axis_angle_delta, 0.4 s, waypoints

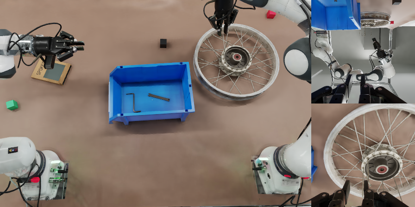R 554 -300 225, -42 -16 -90, 40 -91 -3, 26. L 446 308 298, 1 -100 -1, 100 1 0, 16. Camera -81 4 1065, 33 1 -94, -1 -100 -1

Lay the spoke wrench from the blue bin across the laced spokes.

right position: -9.5 12.0 0.8; rotation: 0.53 -0.48 0.70 30.6; gripper: 3.3
left position: 0.0 0.0 0.0; gripper: 1.6
